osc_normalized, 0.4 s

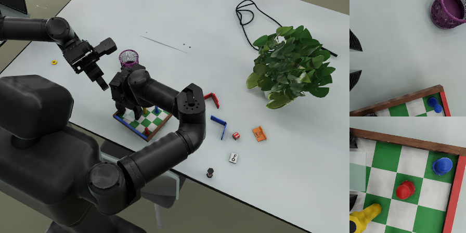R 382 -21 78, 0 0 -100, -1 -100 0, 59. L 420 119 150, 18 -12 -98, -48 -88 2, 24. Camera -166 -492 1236, 46 23 -86, 44 -90 0

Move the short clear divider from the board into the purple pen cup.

[-0.002, 0.000, -0.001, 0.005, -0.002, 0.000, 0.15, 0.000, 0.000, 0.000, 0.000, 0.000, 0.000, 0.50]
